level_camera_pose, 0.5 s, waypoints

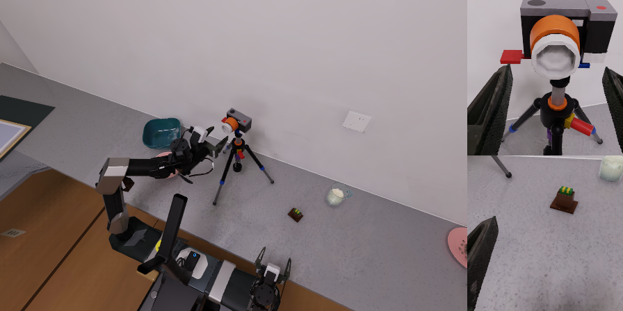R 161 966 242, 41 11 90, 91 -1 -41, 88. L -53 700 601, 62 0 78, 78 -1 -62, 64. Camera 1152, 0 81 59, 100 0 0
R540742310541511590591499459088 L487675400562500578578499438064

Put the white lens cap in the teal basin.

L491678406561501579579500439064
